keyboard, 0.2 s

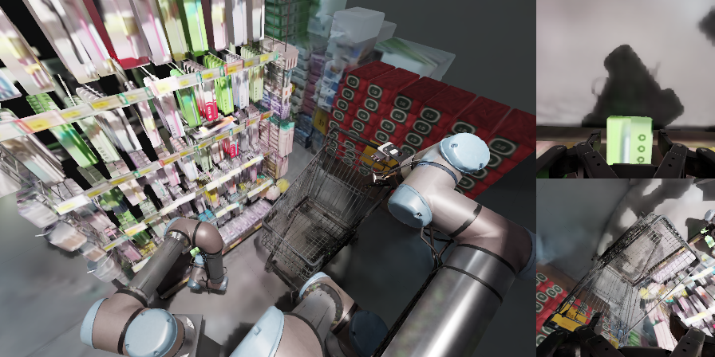R 370 533 445, 0 88 47, -100 -1 2, 87. L -379 1574 525, -10 99 12, -75 0 -66, 77. Camera 1575, 2 75 66, 100 -3 0

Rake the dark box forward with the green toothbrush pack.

L> f1 i7 j7
